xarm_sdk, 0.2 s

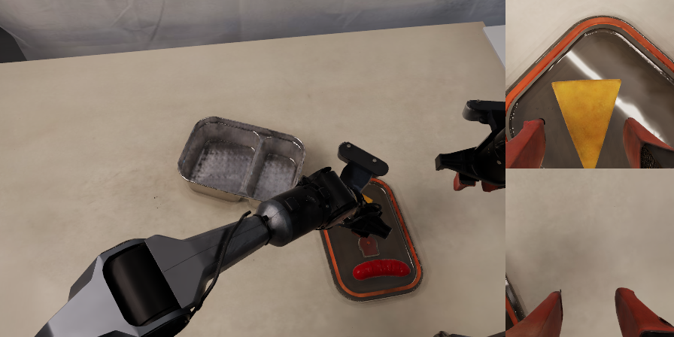R 271 -429 103, 11 -5 -99, -23 -97 3, 40. L 278 -232 37, 29 -38 -88, -71 -70 7, 56. Camera -14 -24 717, 50 -6 -86, -13 -99 0
right.set_servo_cartesian([270.7, -428.8, 103.3, 178.5, -7.1, -13.2])
right.set_gripper_position(342)
left.set_servo_cartesian([278.2, -232.4, 37.4, 175.4, -28.0, -43.0])
left.set_gripper_position(480)

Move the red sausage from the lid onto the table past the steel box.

right.set_servo_cartesian([270.7, -428.7, 103.3, 178.6, -7.1, -13.2])
right.set_gripper_position(345)
left.set_servo_cartesian([261.8, -222.1, 69.3, 175.6, -28.1, -45.6])
left.set_gripper_position(481)
